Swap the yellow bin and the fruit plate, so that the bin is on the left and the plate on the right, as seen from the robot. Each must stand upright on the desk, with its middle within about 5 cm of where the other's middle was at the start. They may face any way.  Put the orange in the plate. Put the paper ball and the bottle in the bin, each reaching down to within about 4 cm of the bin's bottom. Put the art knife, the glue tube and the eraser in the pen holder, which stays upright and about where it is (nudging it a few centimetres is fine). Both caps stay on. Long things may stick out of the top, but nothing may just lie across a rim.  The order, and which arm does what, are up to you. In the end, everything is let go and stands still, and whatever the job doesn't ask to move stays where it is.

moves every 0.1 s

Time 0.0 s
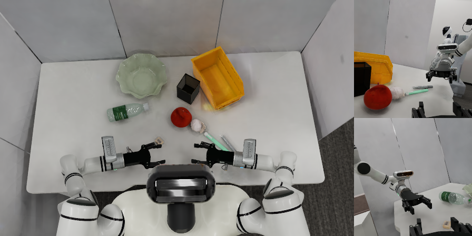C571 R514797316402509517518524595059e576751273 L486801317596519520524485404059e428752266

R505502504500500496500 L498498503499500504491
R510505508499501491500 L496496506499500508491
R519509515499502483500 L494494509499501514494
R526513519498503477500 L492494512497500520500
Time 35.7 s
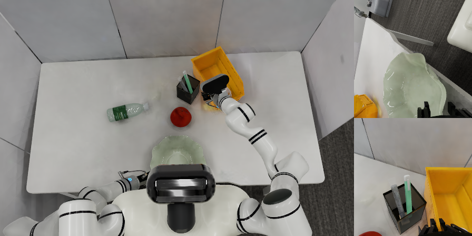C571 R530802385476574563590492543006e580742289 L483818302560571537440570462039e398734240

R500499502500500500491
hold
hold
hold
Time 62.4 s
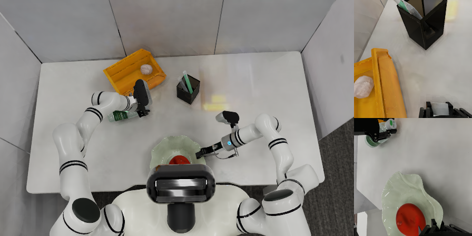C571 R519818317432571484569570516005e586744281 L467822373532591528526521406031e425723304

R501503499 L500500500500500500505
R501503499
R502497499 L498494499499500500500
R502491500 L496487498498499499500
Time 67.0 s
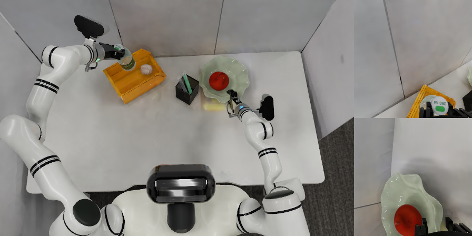C571 R554818382484571568516570430039e577750273 L449751400530578555588500453030e408691304

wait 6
R501494495 L499504499496500502500
R502488489 L497509497492500504500
R507480480 L500524494490501505500
R509473473e518499476 L502536494490501505500
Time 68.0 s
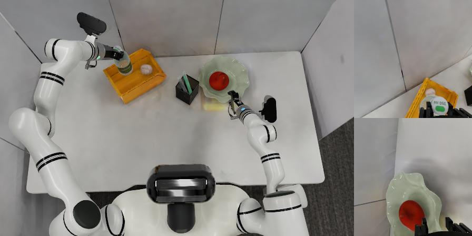C571 R554810377483571569516571431039e579751268 L447757400525584547588500453030e414692308

R510471473e520497478 L502548494493500503500
R512472474 L504552496
R509480481 L501552497
R506488487 L498550497
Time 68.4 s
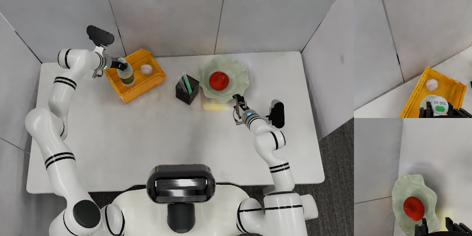C571 R557799368483571568516570431039e585750261 L447776399523586545588500453030e419700310

R504496494 L501537498
R503500498 L502528497
R502501499e509496502 L501516498500501500522
Re510495502 L500511497499500499522
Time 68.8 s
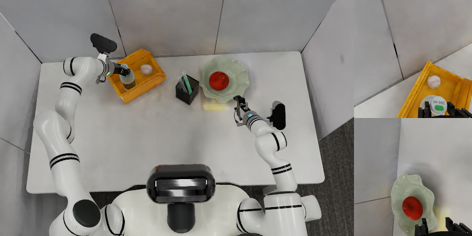C571 R558799367483572568516570430039e587749261 L447785399524586545588500453043e421705310

R502499501 L500506497499500500515
L500505496
L500504496
L498505497
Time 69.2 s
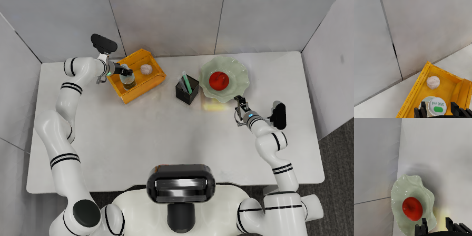C571 R558799367484572568516570430039e588749261 L448785399524586545588500453051e421705310

L498505497
L499504496
L500503496
L499504496
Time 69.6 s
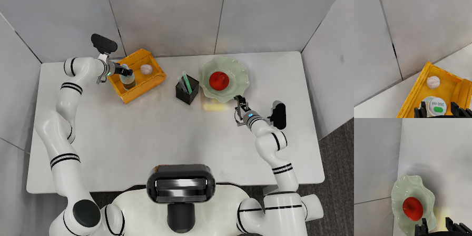C571 R558799367484571568516570430039e588749261 L448785399524586545588500453051e421706310

L497504496
L497504497
L497505496
L500504496
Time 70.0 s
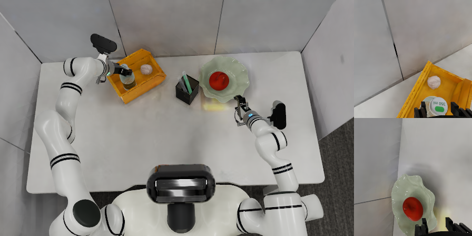C571 R558799367484571568516570430039e588749261 L448785399524586545588500453051e421706310

L500504496
L498504496
L499504496
L499504496
L498504496
L498505496
L498505496
L498504496
L498504496
L498505496
L498505496
L498505496
L498505496
L496498492
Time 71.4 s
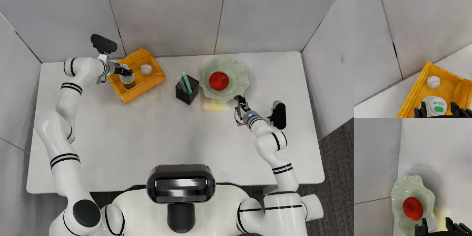C571 R558799367484571568516570430039e588749261 L448785399524586545588500453051e420705309

L494491489
L488477486
L484468481499500501500
L483464483
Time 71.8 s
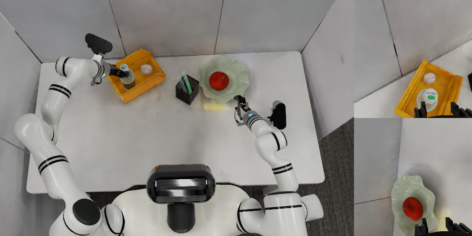C571 R558799367484571568516570430039e588749261 L445775392524587544588499452051e411700306

L485464485
L491473489
L492483493
L496493495
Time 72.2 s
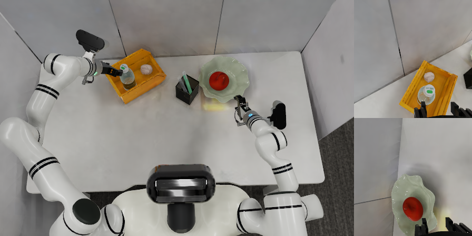C571 R558799367484571568516570430039e588749261 L442765389524587544588500452051e405694302

L498498498
hold
hold
hold
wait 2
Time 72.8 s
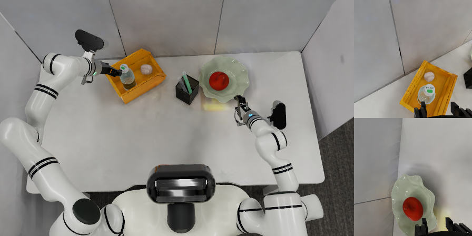C571 R558799367484571568516570430039e588749261 L442765388524587544588500452051e405694302

hold
hold
hold
hold
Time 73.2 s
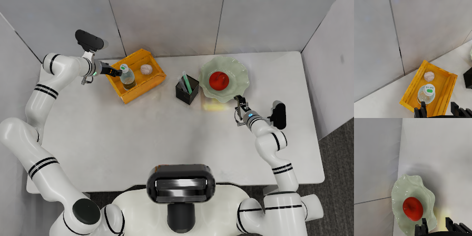C571 R558799367484571568516570430039e588749261 L442765388524587543588500452051e405694302

hold
hold
hold
hold
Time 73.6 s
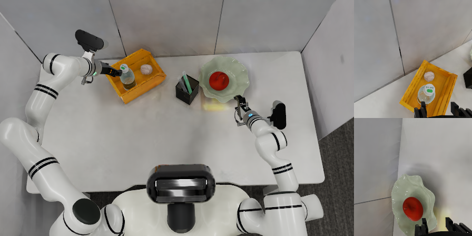C571 R558799367484571568516570430039e588749261 L442765388524587543588500452051e405694302

hold
hold
hold
hold
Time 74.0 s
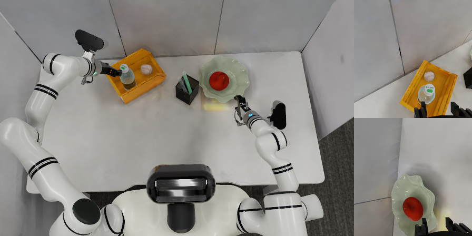C571 R558799367484571568516570430039e588749261 L442765388524587543588500452051e405694302

done
